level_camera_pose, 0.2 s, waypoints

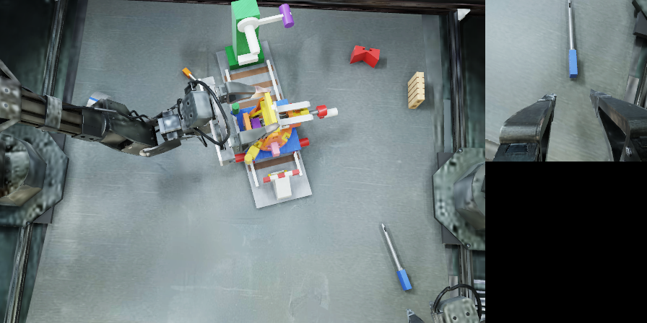R 324 881 -50, -15 78 60, 96 -3 28, 34. L 50 772 289, 97 -4 25, -25 0 97, 56. Camera 948, 1 97 25, 100 -1 0
R581720237485578560596497528034 L512693322597496525475500597056

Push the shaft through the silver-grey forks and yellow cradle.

R581722240482576563596500528034 L513693322597496525475500597015
